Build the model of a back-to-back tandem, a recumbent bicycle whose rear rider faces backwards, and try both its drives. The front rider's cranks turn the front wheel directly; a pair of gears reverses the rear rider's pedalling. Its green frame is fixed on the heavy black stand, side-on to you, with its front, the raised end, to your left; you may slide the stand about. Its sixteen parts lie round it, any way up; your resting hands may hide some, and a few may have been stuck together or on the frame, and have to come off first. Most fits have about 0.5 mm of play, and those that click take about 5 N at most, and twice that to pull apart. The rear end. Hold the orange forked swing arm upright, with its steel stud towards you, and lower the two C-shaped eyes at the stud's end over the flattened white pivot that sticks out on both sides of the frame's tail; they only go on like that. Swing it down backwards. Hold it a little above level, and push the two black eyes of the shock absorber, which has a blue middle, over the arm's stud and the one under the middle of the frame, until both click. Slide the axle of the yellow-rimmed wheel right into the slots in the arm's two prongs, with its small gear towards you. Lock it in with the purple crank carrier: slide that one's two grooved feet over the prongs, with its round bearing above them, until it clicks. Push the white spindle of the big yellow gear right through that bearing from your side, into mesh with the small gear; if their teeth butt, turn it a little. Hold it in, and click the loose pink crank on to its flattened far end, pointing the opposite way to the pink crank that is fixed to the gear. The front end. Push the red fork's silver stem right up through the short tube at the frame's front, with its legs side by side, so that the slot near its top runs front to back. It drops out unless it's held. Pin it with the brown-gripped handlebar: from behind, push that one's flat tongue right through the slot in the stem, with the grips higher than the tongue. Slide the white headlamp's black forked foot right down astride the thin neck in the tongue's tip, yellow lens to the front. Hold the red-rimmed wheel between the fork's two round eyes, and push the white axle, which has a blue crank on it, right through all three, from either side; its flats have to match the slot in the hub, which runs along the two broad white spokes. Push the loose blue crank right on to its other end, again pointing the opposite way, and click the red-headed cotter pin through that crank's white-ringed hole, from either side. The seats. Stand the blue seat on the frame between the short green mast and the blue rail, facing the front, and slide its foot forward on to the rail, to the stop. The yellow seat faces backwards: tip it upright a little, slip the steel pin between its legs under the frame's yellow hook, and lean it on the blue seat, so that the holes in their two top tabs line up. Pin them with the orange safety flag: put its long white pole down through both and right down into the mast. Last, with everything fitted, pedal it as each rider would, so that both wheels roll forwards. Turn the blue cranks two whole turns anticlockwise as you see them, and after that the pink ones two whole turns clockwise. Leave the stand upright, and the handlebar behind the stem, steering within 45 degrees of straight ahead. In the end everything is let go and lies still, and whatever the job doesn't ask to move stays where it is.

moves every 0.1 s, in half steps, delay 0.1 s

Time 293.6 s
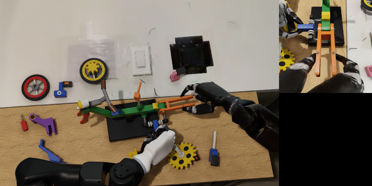C569 R534749338427567488484500599032e615717278 L515759319488562577598495519015e433730280

L503510486
L503512486
L503510488
L501506492
L501504494
hold
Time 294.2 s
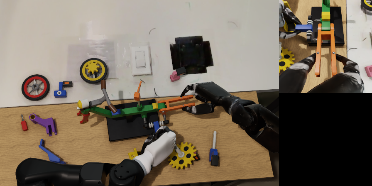C569 R534749338427567488484500599032e615717278 L515759318488562577598495519015e433730280

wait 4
L500504500500502500490
L498506500502504498490
L496504500
L496504500
L498500504
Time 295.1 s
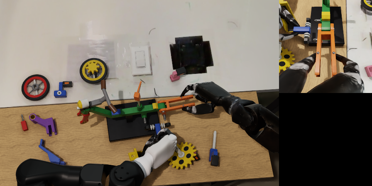C569 R534749338427567488484500599032e615717278 L516760317491563578599495516015e433731279

L498500504
L498498504
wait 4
L495498506502500500490
L491496509504498500490
L491496509
L496500504
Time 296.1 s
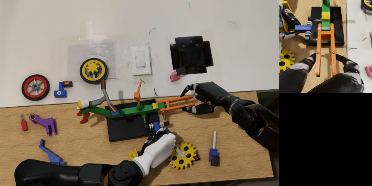C569 R534749338427567488484500599032e615717278 L515760318491561579598494516015e432731279

hold
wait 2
L497500506
L497500510
L497500512
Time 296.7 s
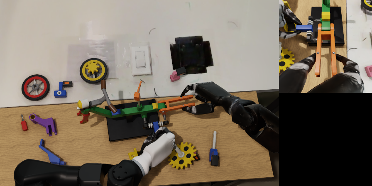C569 R534749338427567488484500599032e615717278 L515760318490561579598494517015e432731279

L497502512
L499502508
hold
hold
